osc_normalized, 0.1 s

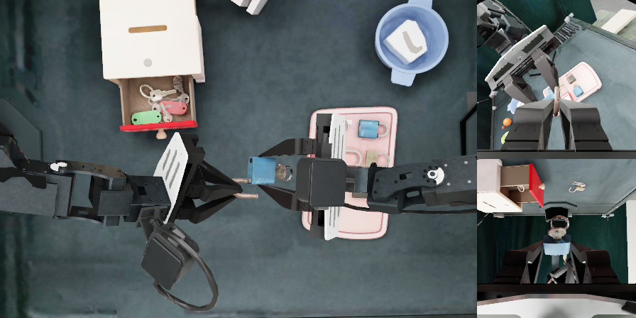R -32 -18 210, 6 87 -48, -100 7 -1, 35. L -55 26 241, -7 -86 -50, -75 37 -55, 4. Camera -2 16 869, -2 0 -100, -1 -100 0

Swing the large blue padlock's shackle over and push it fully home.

[0.000, 0.000, 0.000, 0.000, 0.000, 0.000, 1.00, 0.020, -0.003, 0.007, 0.017, 0.284, 0.171, 1.00]
